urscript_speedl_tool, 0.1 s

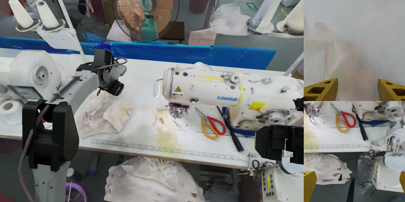R 288 348 144, 7 87 49, 99 -1 -13, 94. L -175 599 527, 6 85 53, 86 22 -45, 44. Camera 670, 0 80 59, 100 0 0

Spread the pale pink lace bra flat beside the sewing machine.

speedl(in_tool([0.000, 0.000, 0.000, 0.00, 0.00, 0.00]), a=5) # right
rq_move(0) # right
speedl(in_tool([-0.020, 0.033, 0.045, 0.21, -0.16, 0.10]), a=5) # left
rq_move(102) # left
